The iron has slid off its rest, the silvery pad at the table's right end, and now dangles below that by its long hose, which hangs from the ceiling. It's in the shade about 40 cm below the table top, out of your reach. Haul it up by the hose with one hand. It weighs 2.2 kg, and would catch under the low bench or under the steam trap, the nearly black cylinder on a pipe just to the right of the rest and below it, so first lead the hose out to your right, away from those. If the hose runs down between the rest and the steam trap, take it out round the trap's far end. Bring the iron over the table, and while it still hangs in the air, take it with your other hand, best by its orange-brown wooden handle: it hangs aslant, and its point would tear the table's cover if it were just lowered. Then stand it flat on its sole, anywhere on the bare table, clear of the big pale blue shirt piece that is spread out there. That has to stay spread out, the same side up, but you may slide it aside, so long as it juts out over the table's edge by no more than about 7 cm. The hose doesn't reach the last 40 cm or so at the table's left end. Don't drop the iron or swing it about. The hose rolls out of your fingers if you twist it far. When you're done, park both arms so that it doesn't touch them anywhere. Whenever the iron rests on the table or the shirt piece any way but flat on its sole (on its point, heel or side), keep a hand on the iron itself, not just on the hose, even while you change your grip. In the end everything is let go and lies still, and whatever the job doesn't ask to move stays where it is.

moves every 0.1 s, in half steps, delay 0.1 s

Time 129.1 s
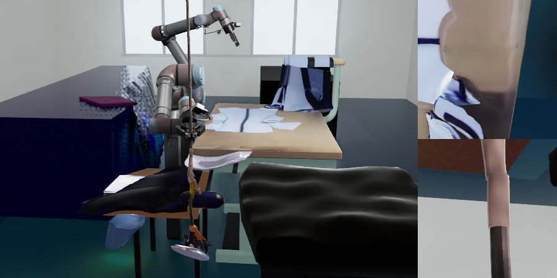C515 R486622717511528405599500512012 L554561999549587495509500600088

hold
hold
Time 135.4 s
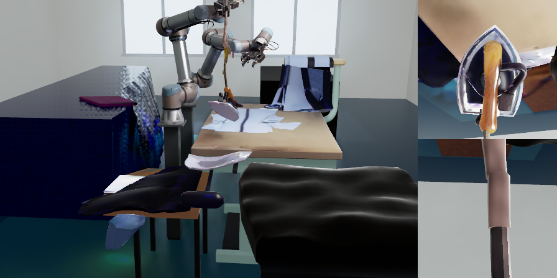C515 R524494873498527404600500497012 L556574935456554428586502449058

R512500549 L499508452496514499500
R508500535 L499506473497508499500
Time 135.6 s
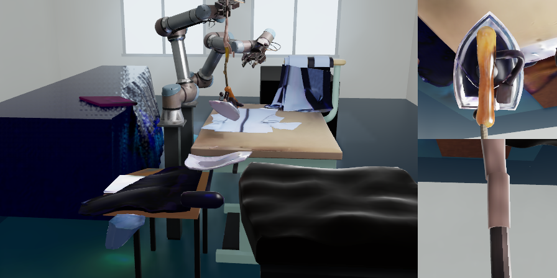C515 R526494878497527404600500497012 L556574930453553430583501445058

R506500523 L499504485
R503502514 L499504492
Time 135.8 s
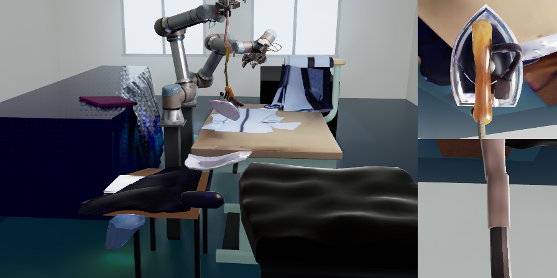C515 R526494880497527404600500497012 L556574928452553430582500443058

R501502508 L499502496
L499502498
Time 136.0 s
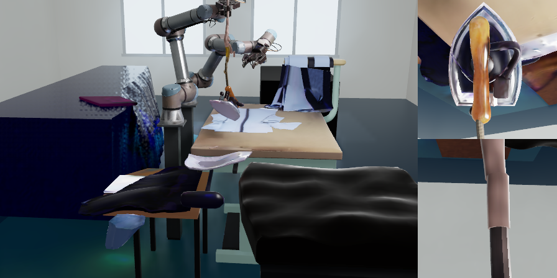C515 R527494881497527404600500497012 L556574927451553431582500443058

hold
hold
